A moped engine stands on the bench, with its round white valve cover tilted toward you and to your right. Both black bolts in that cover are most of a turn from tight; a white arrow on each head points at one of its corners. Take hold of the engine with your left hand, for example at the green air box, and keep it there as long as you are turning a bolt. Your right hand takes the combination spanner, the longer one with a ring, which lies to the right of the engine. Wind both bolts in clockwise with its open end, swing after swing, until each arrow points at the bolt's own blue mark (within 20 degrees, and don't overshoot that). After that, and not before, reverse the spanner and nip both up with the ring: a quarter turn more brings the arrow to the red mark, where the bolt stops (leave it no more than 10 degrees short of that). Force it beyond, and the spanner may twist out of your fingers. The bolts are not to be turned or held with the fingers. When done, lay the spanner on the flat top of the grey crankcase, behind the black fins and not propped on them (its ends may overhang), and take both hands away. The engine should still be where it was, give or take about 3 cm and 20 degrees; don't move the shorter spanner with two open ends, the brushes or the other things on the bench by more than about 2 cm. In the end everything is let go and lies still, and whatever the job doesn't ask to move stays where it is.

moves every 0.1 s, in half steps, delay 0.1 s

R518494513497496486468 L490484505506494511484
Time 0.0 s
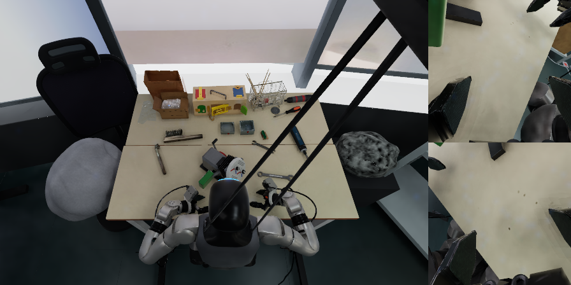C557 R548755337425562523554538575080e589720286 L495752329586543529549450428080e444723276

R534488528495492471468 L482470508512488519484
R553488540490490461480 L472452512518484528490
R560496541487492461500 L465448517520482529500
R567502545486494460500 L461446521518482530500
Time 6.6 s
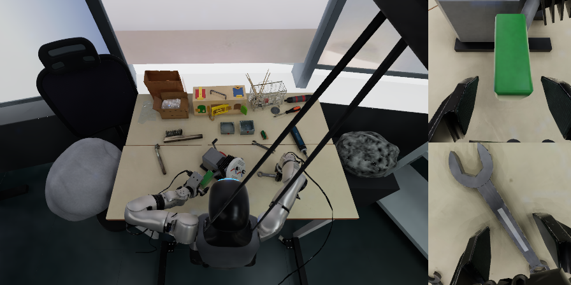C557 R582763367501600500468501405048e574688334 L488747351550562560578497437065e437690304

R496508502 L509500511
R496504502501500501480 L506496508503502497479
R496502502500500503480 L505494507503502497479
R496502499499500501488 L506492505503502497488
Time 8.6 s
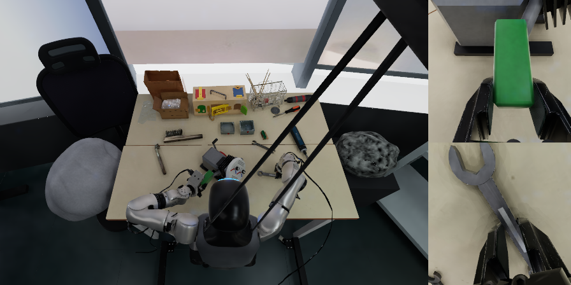C557 R582763367501600501467501405015e574688334 L489747353551562560578498437030e437692305

R500500500500536500490
R500502500500540500490
R501502501500526500514
R503502500500514500510
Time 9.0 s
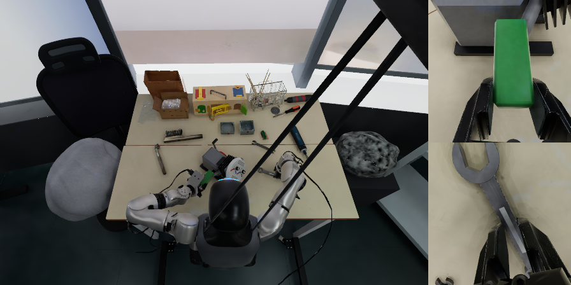C557 R581763367500600501451501413016e573688334 L489747353551562560578498437030e437692305

R504502498500504497507
R506502503
R506502500
R504502501
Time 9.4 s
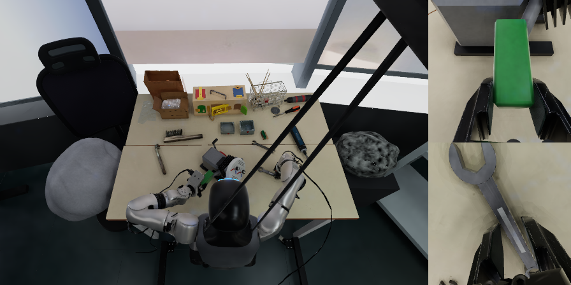C557 R581763367500600500448500415024e573688334 L489747353551562560578498437030e437692305

R506502500501490499500
R504502501501480499500
R506502500501472499500
R506502500500470497500
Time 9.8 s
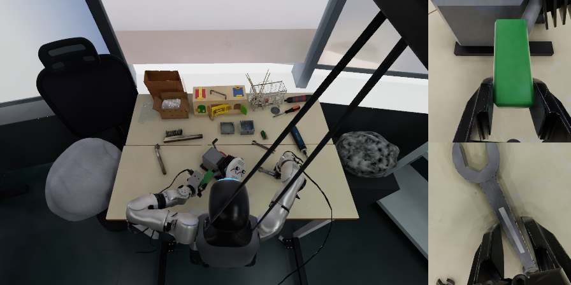C557 R581763367500600501453501412023e573688334 L489747353551562560578498437030e437692305

R506502500500480497495
R504502501500488497495
hold
hold
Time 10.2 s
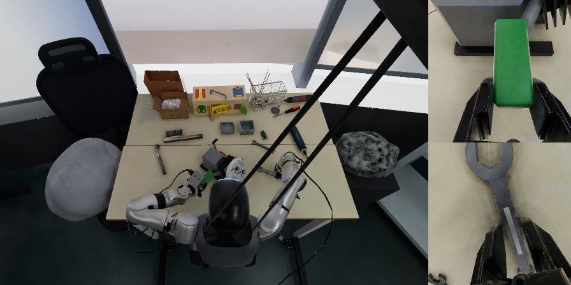C557 R582763367501600501462501407019e573688334 L489747353551562560578498437030e437692305

hold
hold
R501502499500500500481
R501502499500500500481
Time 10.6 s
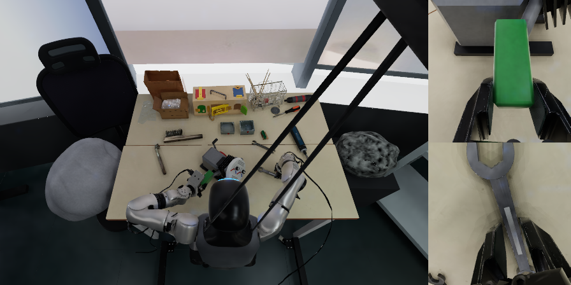C557 R582763368501600501463501407016e573688334 L489747353551562560578498437030e437692305

R501502499500500500487
R501502499500500500487
R501502499500500500487
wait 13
R497478497
R491454495
R481430497503510511490
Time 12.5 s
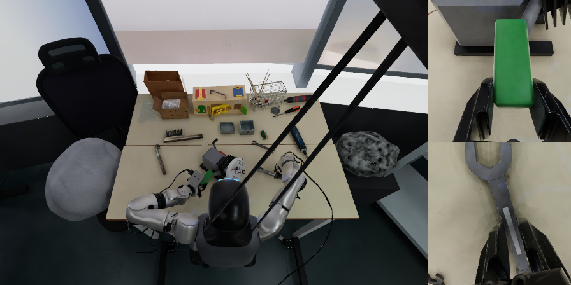C557 R581762367500600500464500407014e574687333 L489747353551562560578498437030e437692305

R476420500509518522490
R464420494510524534490
R455422496511524538490
R449422496511524538490e537470448
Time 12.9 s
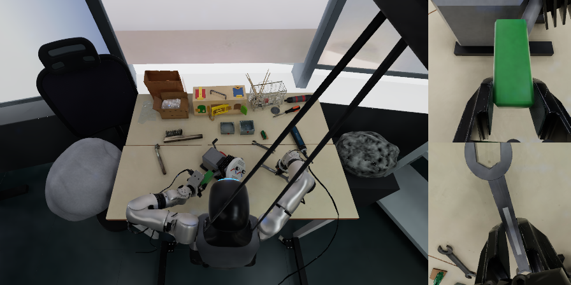C557 R577749366487599505454499411014e578678328 L489747353551562560578498437030e437692305

R445422498511522538490e536480446
R438418503514520538490
R434416507516518536490
R432418503516520539490
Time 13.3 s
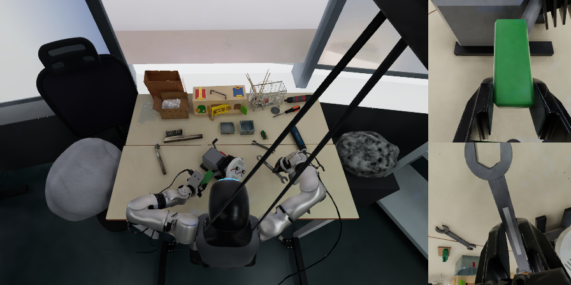C557 R570737364468594514442493419014e584674319 L489747353551562560578498437030e437692305

R432420503516522539490
R429420503516522539490
R429422503513520539490
R427422503513520539490
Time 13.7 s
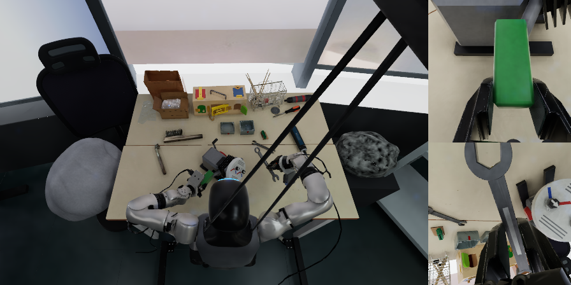C557 R561725364452584527432485428014e587672311 L489747353551562560578498437030e437692305

R425422504516520539490
R421422506517520540490
R418422506516518539490
R424432509514516535490
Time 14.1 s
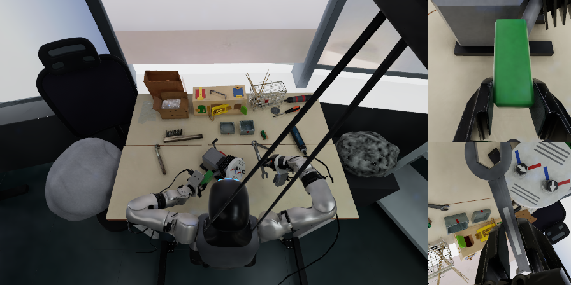C557 R550715364441570540427474437014e589673306 L489747353551562560578498437030e437692305

R435444511514512529490
R448454512512510525490
R457458512512508519490
R465464509511504515490
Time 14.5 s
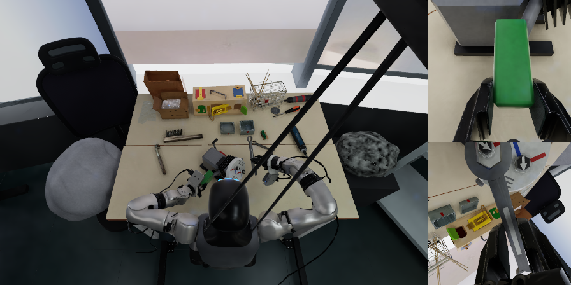C557 R542710365436560548425466443014e589673305 L489747353551562560578498437030e437692305

R469470510511504515490
R472476510512504516490
R472478512511506518490e504512504
R474478511511506518490
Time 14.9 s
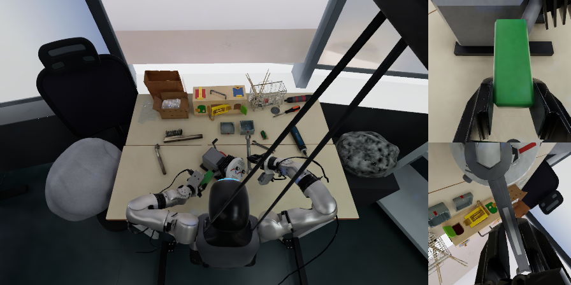C557 R538709366434554552425462445014e589673305 L489747353551562560578498437030e437692305

R472470512513506518490
R472460512518504516490
R481470509512502511490
R486474506510500507490
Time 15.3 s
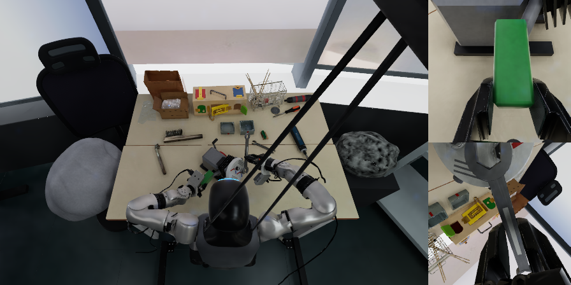C557 R536709368433548557426458448014e590675306 L489747353551562560578498437030e437692305

R490476505507498504490
R492478503507498504490
R492478503507498504490
R492478503507498504490
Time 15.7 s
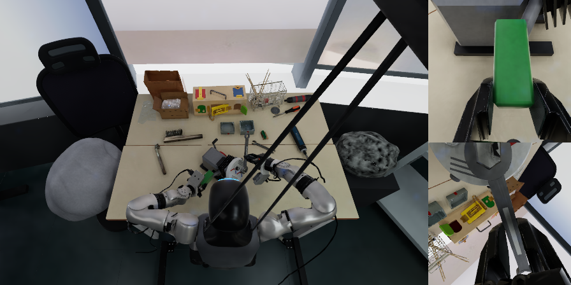C557 R535709368433547557426458448014e590675306 L489747353551562560578498437030e437692305

R493482502506498503490
R494488500
R497492500
R499496499
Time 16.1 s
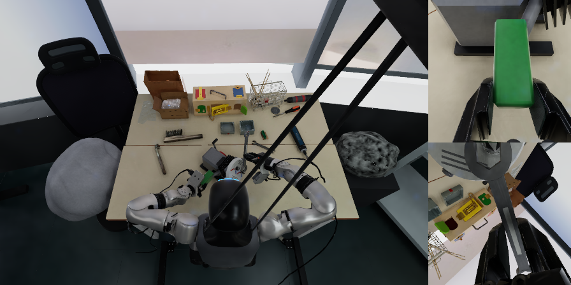C557 R534706368432545558427458446014e590675306 L489747353551562560578498437030e437692305

hold
hold
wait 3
R482498508511492491490
R464496513522484482490
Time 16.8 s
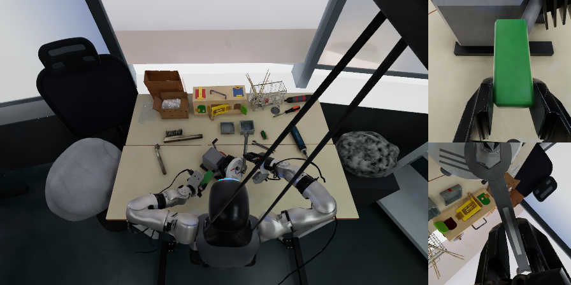C557 R534706368432545558427459445014e590675306 L489747352551562560578498437030e437692305

R461490504532478475490
R474488493536480473490
R481490482536480473490
R478490480537480474490
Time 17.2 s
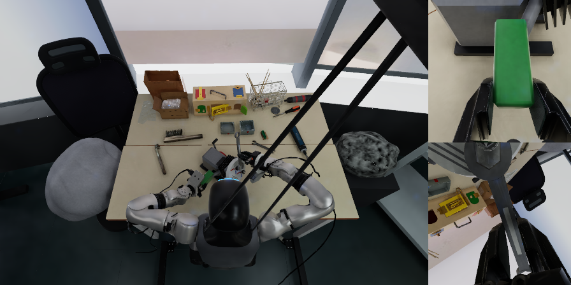C557 R528705368430545556431478431014e588673309 L489747352551562560578498437030e437692305

R479494478536480473490
R479494478539480473490
R481498477537480472490
R481500477537480472490
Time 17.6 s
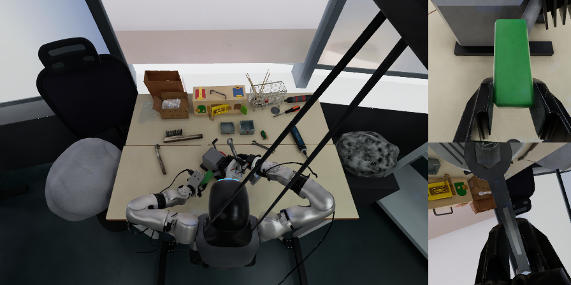C557 R524704363430544556439504421014e588673308 L489747352551562560578498437030e437692305

R482502475536480473490
R483506477537480474490
R486508477534482475490
R488506481532484477490
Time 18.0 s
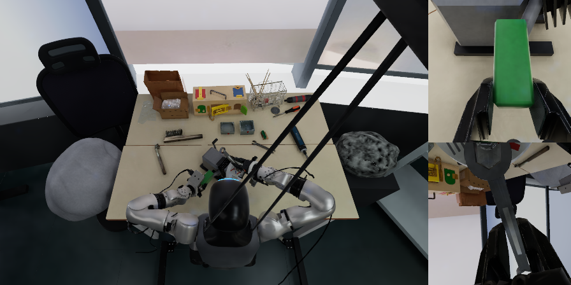C557 R520705358429544556452529417014e588672308 L489747352551562560578498437030e437692305

R492506485526486481490
R498506493516492488490
R497506494514494491490
R496508496515494489490
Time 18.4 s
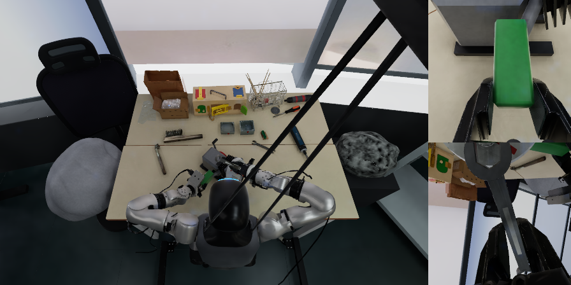C557 R519706355429543555463544418014e588672308 L489747352551562560578498437030e437692305

R495510493516492488490
R495512493518492487490
R498512496512496490490
R500510500507498493490
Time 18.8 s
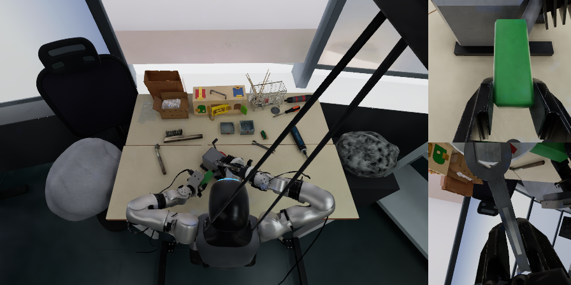C557 R517706354428542555470553421014e588672309 L489747352551562560578498437030e437692305

R503508503
R504506504
R504506504
R504506504
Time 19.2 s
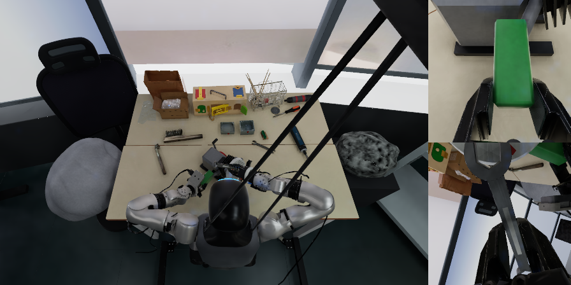C557 R517707353428542555472555421014e588672309 L489747352551562560578498437030e437692305

R504506504
R503504503
hold
hold
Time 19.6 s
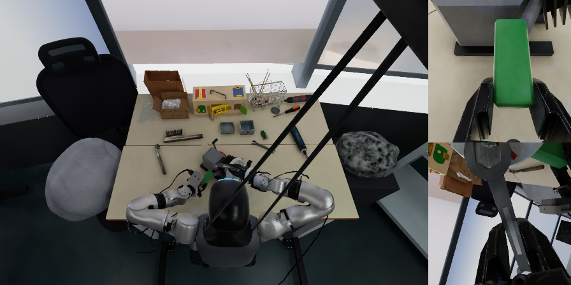C557 R517708354429543556472555422014e587672309 L489747352551562560578498437030e437692305

hold
R493502505500502500490
R485504511500504500490
R486508512
R491508513
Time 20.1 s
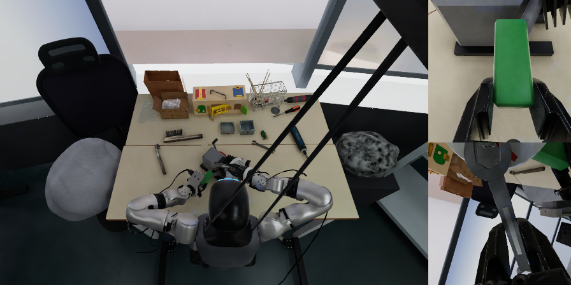C557 R516709355430544556472556422014e586671311 L489747352551562560578498437030e437692305

R499508510
R503510503
R509512502
R510512501
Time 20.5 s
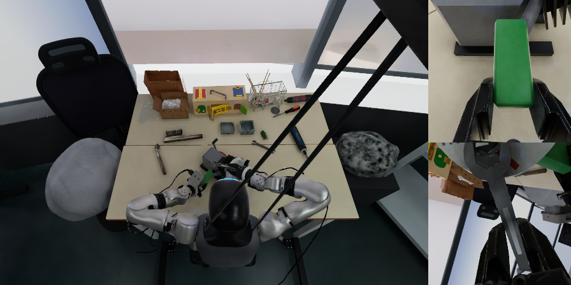C557 R516711356430544557471555422014e585671314 L489747352551562560578498437030e437692305

R509508502497502503490
R507502504493504507490
R508496512481512515490
R511490518471518522490
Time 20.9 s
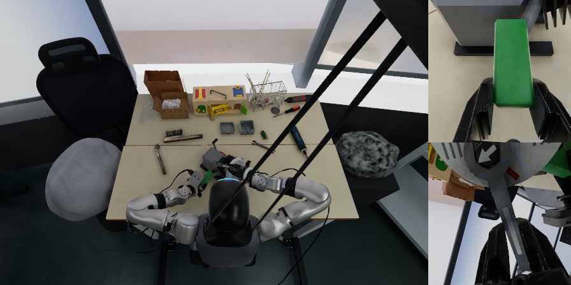C557 R517713357430543557468552421014e586673313 L489747352551562560578498437030e437692305

R512490522466522525490
R515490525466524528490
R517492526466524528490
R518492525466524528490
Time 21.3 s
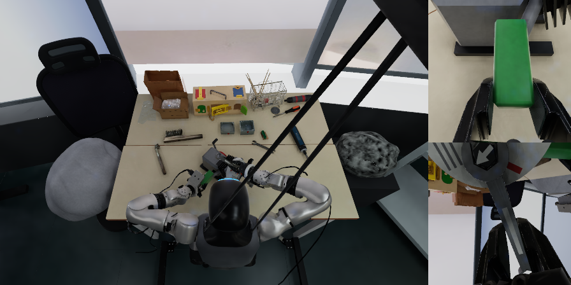C557 R518711360430544557453532418014e586673313 L489747352551561560578498437030e437692305

R519494526464524527490
R521496525464524527490
R521498525463524528490
R522500523464524530490
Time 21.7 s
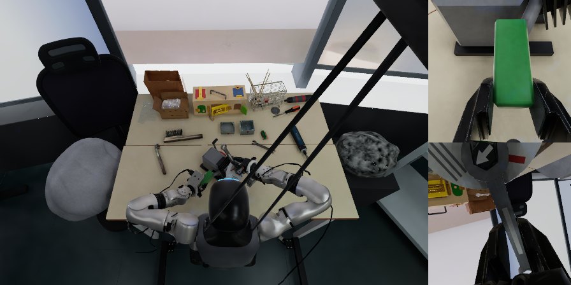C557 R521710364431544557440508421014e587673313 L490747352551561560578498437030e437692305

R524502522464524530490
R524504522466524528490
R522506520463524528490
R523508519463524528490
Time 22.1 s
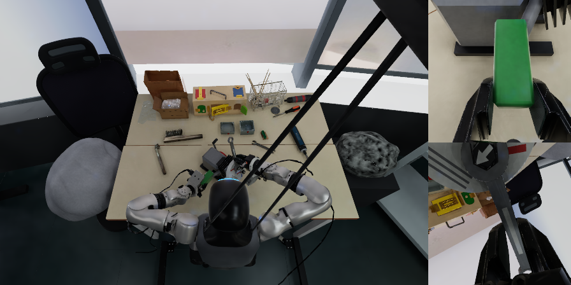C557 R524710367431544557431482430014e587674313 L490747352551561560578498437030e437692305

R525510517463524528490
R523512516463524528490
R522514515463524528490
R523516513463524528490
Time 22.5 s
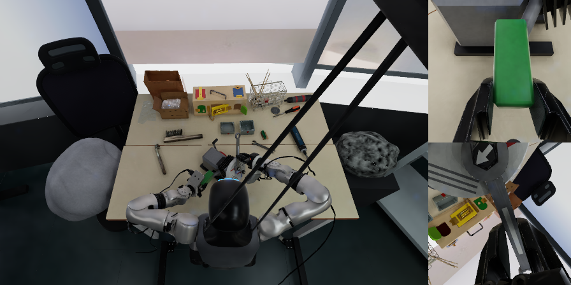C557 R527711370431545557427458445014e587675313 L490747352551561560578498437030e437692305

R522518512463524528490
R522518509463524528490
R520520508463524528490
R519522506463522528490
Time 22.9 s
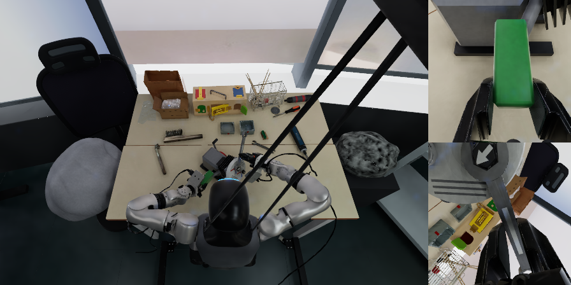C557 R531714373432545558430438465014e587676314 L490747352551561560578498437030e437692305

R519522503463522528490
R519524503463522528490
R517524499462522530490
R515524498462522530490e507518498
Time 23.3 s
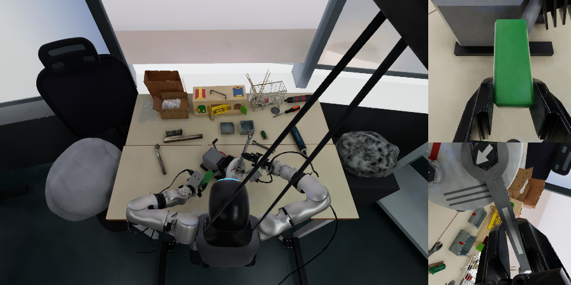C557 R534717374432545557438423488014e588677314 L490747352551561560578498437030e437692305

R514526497462522530490e507518498
R513524495463522528490
R511524494464522527490
R511524491463522528490
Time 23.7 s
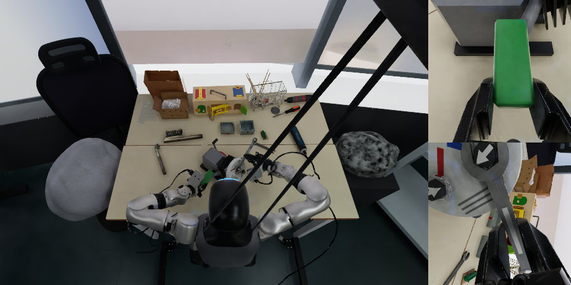C557 R537721374432546557452413512014e589679314 L490747352551561560578498437030e437692305

R508524488463522528490
R507524487463522528490
R507524487462522530490
R505524486463522531490
